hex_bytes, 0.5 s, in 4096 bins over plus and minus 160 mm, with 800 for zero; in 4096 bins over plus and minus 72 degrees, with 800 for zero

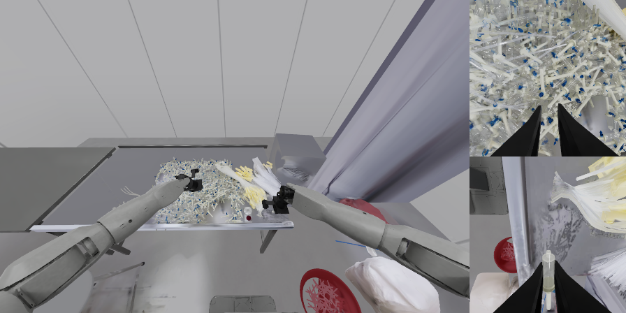R 252 779 365, -7 100 0, -2 0 100, 13. L -225 735 507, 22 87 45, 97 -22 -5, 19. Base. Camera 877, 0 67 74, 100 0 0

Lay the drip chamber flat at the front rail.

7A88689667E5791805FFF81F7999AF87F7967C4C85800800800
